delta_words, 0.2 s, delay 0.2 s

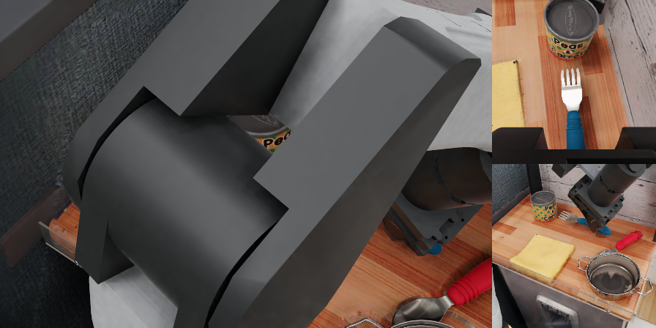R 136 567 385, -32 81 48, 70 -14 70, 21. Camera 597, 0 78 62, 100 0 0

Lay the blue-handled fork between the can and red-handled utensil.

R left 8 down 14 near 7 tipnear 2 tipleft 2 close 21
